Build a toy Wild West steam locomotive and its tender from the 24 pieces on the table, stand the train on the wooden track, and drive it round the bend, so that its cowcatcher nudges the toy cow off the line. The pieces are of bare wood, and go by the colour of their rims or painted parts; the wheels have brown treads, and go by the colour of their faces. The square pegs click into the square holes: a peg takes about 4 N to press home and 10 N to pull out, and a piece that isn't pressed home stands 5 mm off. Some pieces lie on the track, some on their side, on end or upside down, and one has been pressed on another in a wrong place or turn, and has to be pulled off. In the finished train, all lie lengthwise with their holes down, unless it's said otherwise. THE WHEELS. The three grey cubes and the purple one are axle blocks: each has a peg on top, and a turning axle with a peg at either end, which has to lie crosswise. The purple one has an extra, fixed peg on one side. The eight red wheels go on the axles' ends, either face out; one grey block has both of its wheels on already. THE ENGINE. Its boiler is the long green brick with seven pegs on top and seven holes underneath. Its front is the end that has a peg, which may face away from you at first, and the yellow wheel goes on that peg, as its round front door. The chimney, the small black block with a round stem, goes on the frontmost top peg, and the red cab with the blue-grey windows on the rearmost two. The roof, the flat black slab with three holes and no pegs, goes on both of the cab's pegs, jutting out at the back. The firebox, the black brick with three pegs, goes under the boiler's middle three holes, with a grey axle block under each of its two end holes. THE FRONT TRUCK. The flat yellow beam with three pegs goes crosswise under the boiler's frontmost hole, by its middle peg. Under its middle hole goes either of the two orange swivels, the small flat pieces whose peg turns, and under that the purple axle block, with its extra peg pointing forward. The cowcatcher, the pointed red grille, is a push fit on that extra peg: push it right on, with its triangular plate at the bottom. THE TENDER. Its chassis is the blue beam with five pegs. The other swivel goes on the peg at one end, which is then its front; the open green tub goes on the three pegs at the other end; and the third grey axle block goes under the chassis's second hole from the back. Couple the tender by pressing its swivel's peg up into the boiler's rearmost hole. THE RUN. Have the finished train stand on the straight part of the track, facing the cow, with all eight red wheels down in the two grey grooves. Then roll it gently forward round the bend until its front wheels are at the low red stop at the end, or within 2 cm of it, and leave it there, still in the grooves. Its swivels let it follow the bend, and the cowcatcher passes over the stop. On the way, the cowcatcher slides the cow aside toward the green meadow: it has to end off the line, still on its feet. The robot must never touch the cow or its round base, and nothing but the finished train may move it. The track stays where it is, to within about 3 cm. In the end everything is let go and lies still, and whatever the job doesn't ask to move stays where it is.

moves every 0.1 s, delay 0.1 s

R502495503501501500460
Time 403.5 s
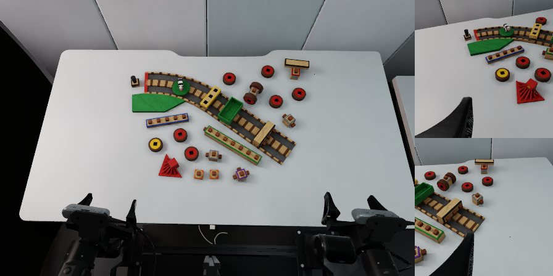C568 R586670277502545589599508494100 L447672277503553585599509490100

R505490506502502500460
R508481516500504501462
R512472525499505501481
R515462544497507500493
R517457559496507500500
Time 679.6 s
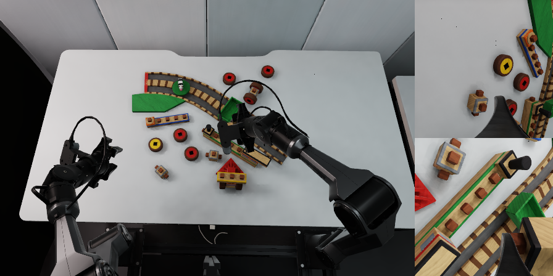C568 R521701339472588537488458590043 L436694317528585544529448581048

R445461494487534544490 L535502521481476460500
R447463495484533544490 L534502521479476461500
R451466497482532543490 L533503520477476462500
R452468499480532543490 L533504519475476463500
R454478503477532541490 L533505518472477465500
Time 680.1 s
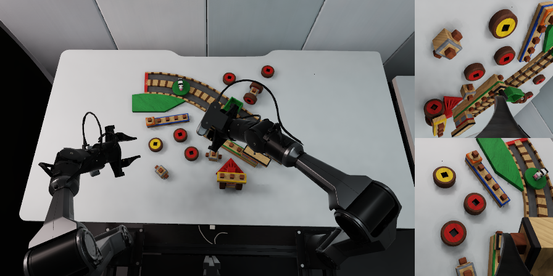C568 R499689337442568545555493583043 L447699326559573535470479593048

R456488505474531540490 L534506517471478466500
R458508508472531536490 L533508517469478468500
R459524510470531532490 L532510516468478469500
R468530509474526524490 L528513513475484477500
R476528506480520517490 L525515509482490484500
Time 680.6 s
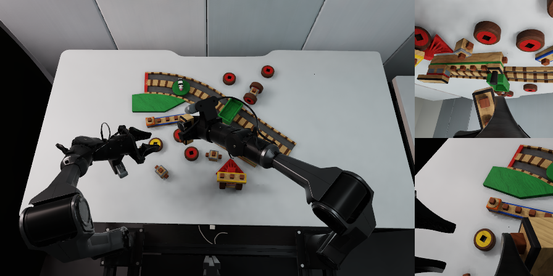C568 R483697339434557549575551542043 L458706331575560529444534576048

R485515504489512510490 L518511505491496492500
R489505502495507507490 L512507504496499496500
R493497502500503504490 L506504503
R495493501502501503490 L504502502
R496492501 L503501502
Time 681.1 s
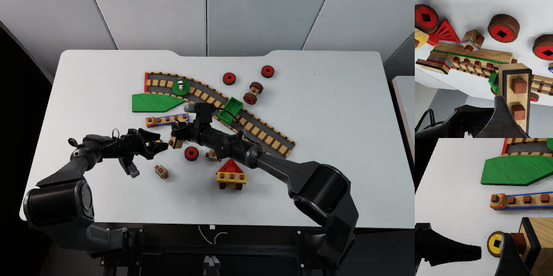C568 R480703340435558550575561526043 L462710332578557527444542571048

R496492500 L503500502
R496492500 L502501502
R496493500 L502501502
R497494500 L502500502
R498495500 L501499501
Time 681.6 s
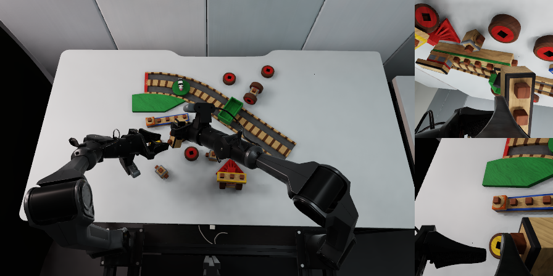C568 R479703340435556551574561527043 L463710332578557526444543571048

R499497500
R500498500
R500498500
hold
hold
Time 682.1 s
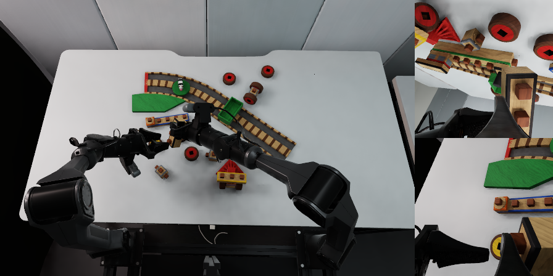C568 R479702340435556551574561528043 L463710332578557527444543571048

hold
hold
hold
L504503502501499499500
L506507504
L511511505
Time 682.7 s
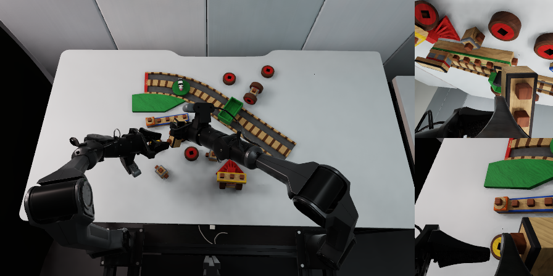C568 R479702340435556551574561528043 L464710333579555527445543571048

L513514505
L513514504
L512513503
L509511501500500502500
L506509500
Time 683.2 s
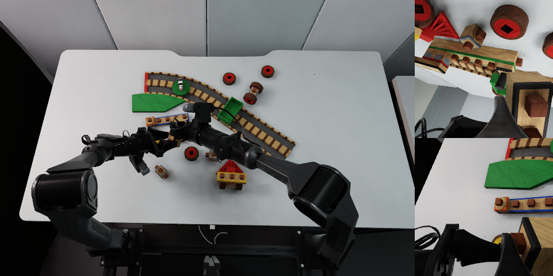C568 R479702340435556551574561528043 L469714335579555527445543571048

L503507499
L502506499499500501500
L501505498499500501468
L500504498499500501468
L499503499500500501483
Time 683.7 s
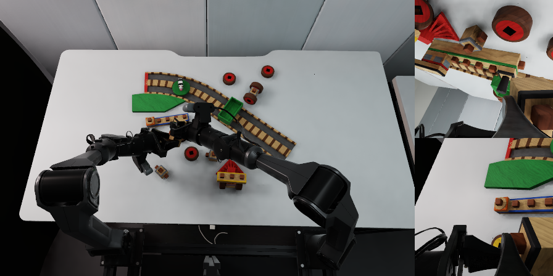C568 R479702340435556551574561528043 L471715335579555527445544571031

L499503499500500501485
L499503499500500501485
L499503499500500501485
L499503499
L499503499
L499503499
L499503498
L499502499
L499502499
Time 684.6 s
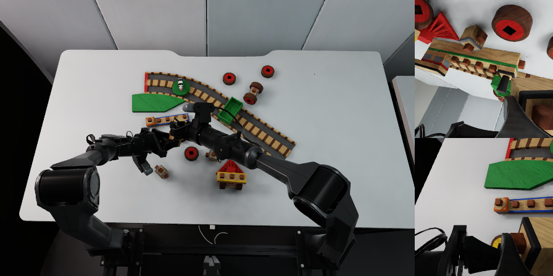C568 R479702340435556552574561528043 L471715335579555527445543572031

L499502499
L499502499
L499502499
L500502499
L500501499
R500500500499500500524
R500500499499500500524 L500500500
R500500499500500500516 L501498500
R501502499 L504493501
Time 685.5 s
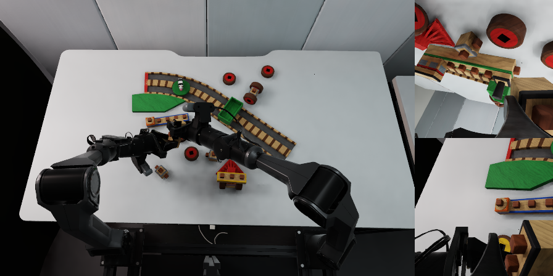C568 R479701340434555552574561528065 L470718335577558527443542571031

R501503499 L504493501501500497490
R501503499 L504493501
R503501498 L503493501
R505500496 L503493501
R510497491499499499500 L503494501
R513494487 L502495502
R523491494500498498500 L501496501501501499490
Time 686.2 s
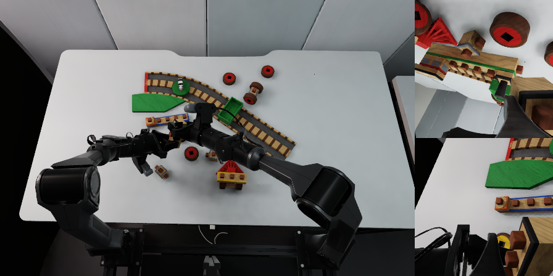C568 R481699338434555551574561528065 L471717335578556527444544571031

R533489502502498496500 L500498500
R550486512504498494500 L504496498503506502490
R564483520506499493500 L507495496506510503490
R573484519506499493500 L515492492511520507490
R575485516506499493500 L522489489516529510490
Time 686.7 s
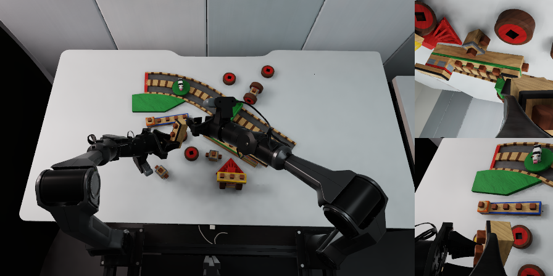C568 R498692341437557553577555532065 L472716334579556524449541576031

R576488509505499492500 L527487485520538514490
R576490503505499491500 L528488482523543516490
R577494495504500490500 L526493481524546518490
R577498490504500488500 L523498481524548518490
R576502482502500487500 L519502484523548519490
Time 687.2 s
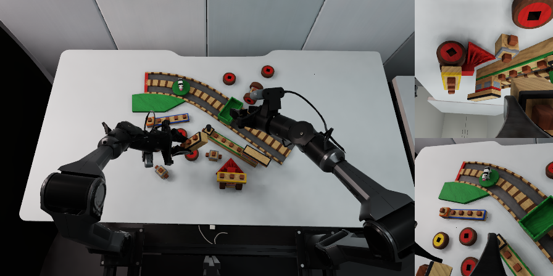C568 R530684343444558560583545534065 L486709328575567498495509599031

R576506477501501486500 L516505487523548519490
R574510470499501485500 L513508491523548519490
R572514465498502484500 L511511495523548519490
R567518458496502484500 L510512500523548519490
R564522453495503484500 L510513504523548520490
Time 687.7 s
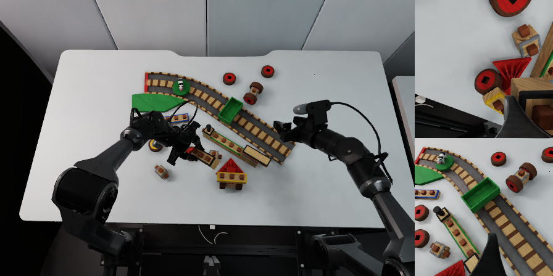C568 R564685330460567563592526530065 L497709322544587480566483573031

R559526448493504484500 L511514509522548520490
R555529444491504484500 L512515513522547520490
R547530444490505486500 L515520520522547521490
R540531444489506487500 L518523524522547521490
R529526455491505491500 L518526522517536517490
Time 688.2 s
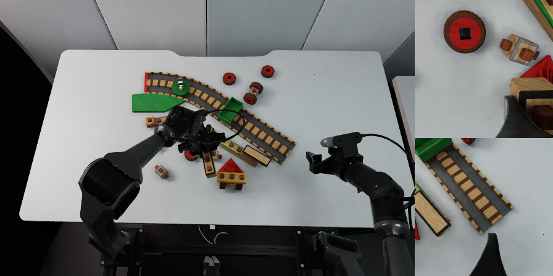C568 R584692311479577560597511521065 L505715322511599488598491516031

R520521465492504493500 L515527517512526512490
R511514478495503496500 L509522511507513506490
R506510486496502498500 L504516508505506502490
R503507492497501500500 L503509509504502500490
R501506494 L503506508504501500490
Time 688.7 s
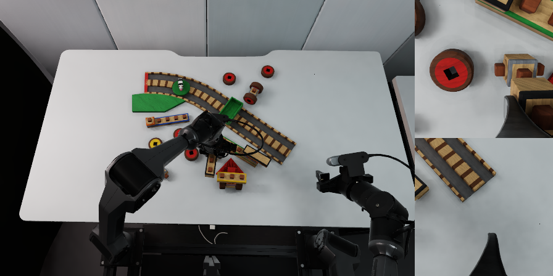C568 R590697300489582556599504515065 L509723323496600497599504488031

R500505495 L502505506
R499505496 L502504506
R499505497 L502504507
R498504497 L502504507
R498503497 L502503505
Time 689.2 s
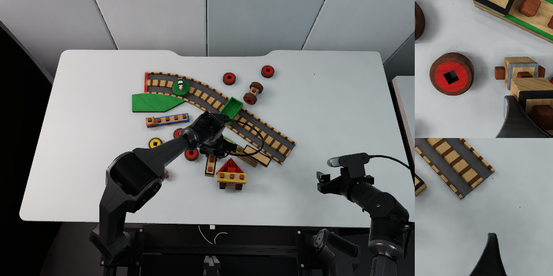C568 R591698299489583555599504515065 L509724324495600498599504487031

R499502498 L502501504
L501500502
hold
hold
hold
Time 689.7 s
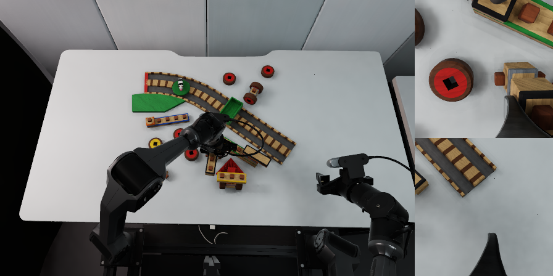C568 R590698299488583555599504515065 L510725324496600500599504487031

hold
L500501500499500499490
L500502500
L500502500
L500502500
L500502500
L500502500
L500502499
L500502499
